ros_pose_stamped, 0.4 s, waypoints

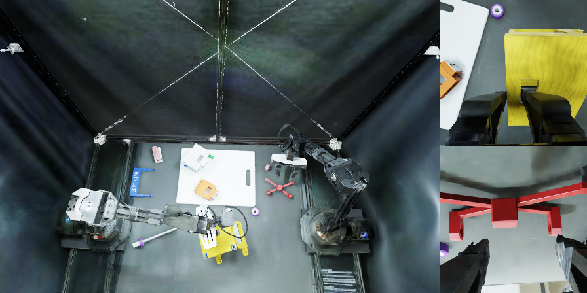R 220 -307 64, -54 6 -84, -14 -99 2, 45. L -18 14 148, 8 -32 -94, -96 -26 1, 18. Camera -177 10 1254, 42 -2 -91, 2 -100 3
right_pose: {position: {x: 0.2203, y: -0.3068, z: 0.0642}, orientation: {x: -0.957, y: 0.070, z: 0.282, w: 0.012}}
right_gripper: {position: 0.0447}
left_pose: {position: {x: -0.0180, y: 0.0144, z: 0.1485}, orientation: {x: 0.784, y: -0.598, z: 0.129, w: 0.105}}
left_gripper: {position: 0.0180}

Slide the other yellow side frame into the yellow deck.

right_pose: {position: {x: 0.2143, y: -0.2984, z: 0.0613}, orientation: {x: -0.955, y: 0.060, z: 0.289, w: 0.011}}
right_gripper: {position: 0.0445}
left_pose: {position: {x: -0.0052, y: 0.0171, z: 0.1479}, orientation: {x: 0.847, y: -0.531, z: -0.013, w: 0.013}}
left_gripper: {position: 0.0000}
